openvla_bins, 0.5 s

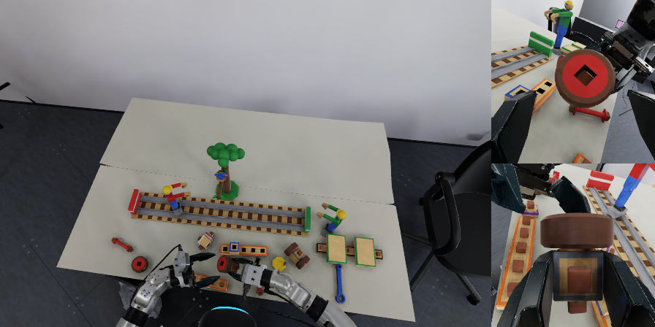R -43 311 929, -91 -18 38, 29 -93 24, 31. L -96 309 921, 96 -22 16, 26 63 -73, 71. Camera 1073, 1 -49 -87

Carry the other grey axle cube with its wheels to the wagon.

128 128 128 128 127 128 0 126 128 128 128 128 128 223
